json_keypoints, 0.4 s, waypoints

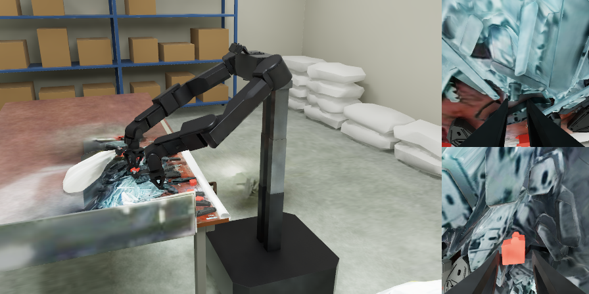R 693 -123 57, 8 5 -100, 58 -81 0, 39. L 606 91 29, -17 -13 -98, -3 -99 14, 22. Base. Camera 858 1684 796, -30 -89 -34, -95 32 0
{"right": {"points": [683.8, -129.1, 176.3, 676.4, -98.6, 56.8, 710.3, -146.4, 56.9]}, "left": {"points": [626.7, 106.7, 146.4, 605.1, 70.4, 32.1, 606.5, 112.0, 26.4]}, "base": [0.0, 0.0, 0.000]}

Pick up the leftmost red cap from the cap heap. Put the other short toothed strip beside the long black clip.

{"right": {"points": [682.9, -129.7, 165.3, 674.8, -98.9, 45.9, 709.4, -147.6, 45.9]}, "left": {"points": [625.6, 106.4, 132.9, 603.9, 69.4, 18.7, 605.2, 112.5, 12.8]}, "base": [0.0, 0.0, 0.001]}
